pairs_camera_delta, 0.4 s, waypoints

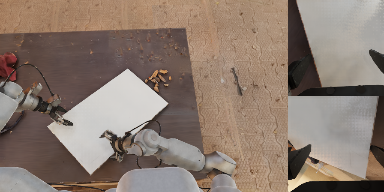R -181 237 1066, -66 26 70, 43 90 7, 100. L -357 110 1125, 57 42 71, 50 51 -70, 100. Camera 1174, 1 -42 -91

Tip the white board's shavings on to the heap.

R: position x=-13 y=+2 z=+35 rotation rx=+7.2 ry=+2.7 rz=+0.7 | L: position x=+4 y=+33 z=+38 rotation rx=+4.6 ry=+6.9 rz=-2.1
